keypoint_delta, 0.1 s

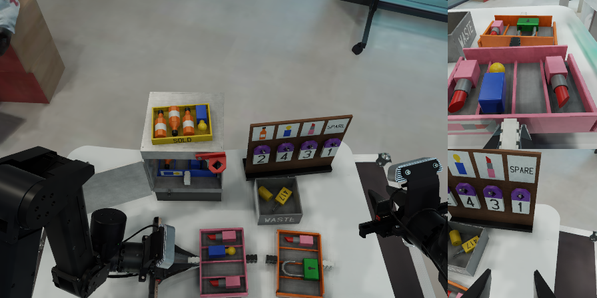R 283 578 313, -22 51 84, 97 0 25, 31. L -55 743 246, 95 31 5, 5 1 -100, 12. Camera 780, 1 82 58, 100 -1 0

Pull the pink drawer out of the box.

R500500500505500501496500499 L500512500500498514501498490
